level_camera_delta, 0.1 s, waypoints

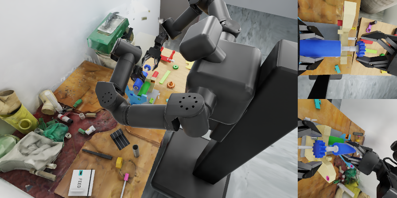R -9 831 830, -43 48 -77, -90 -24 36, 64. L -54 823 715, 33 93 15, 90 -26 -36, 44. Camera 1028, 0 82 58, 100 0 0

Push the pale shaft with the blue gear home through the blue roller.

R497500491500500500499 L500500500500501500456
